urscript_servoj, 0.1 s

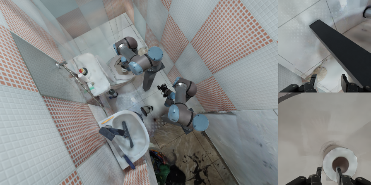R joints 2 36 65 -191 -90 -327, 151 -649 387, 0 0 -100, 87 -50 0, 30. L joints -52 42 71 -228 -55 -8, -100 -153 494, 7 -68 -73, 80 -40 45, 50. Camera 332 32 2267, -8 -14 -99, -86 51 0
servoj([0.0430, 0.6357, 1.1268, -3.3271, -1.5659, -5.7029]) # right
rq_move(166) # right
servoj([-0.9038, 0.7268, 1.2390, -3.9822, -0.9545, -0.1395]) # left
rq_move(109) # left

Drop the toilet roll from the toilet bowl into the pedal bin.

servoj([0.0435, 0.6826, 1.0504, -3.2978, -1.5659, -5.7025]) # right
rq_move(111) # right
rq_move(111) # left
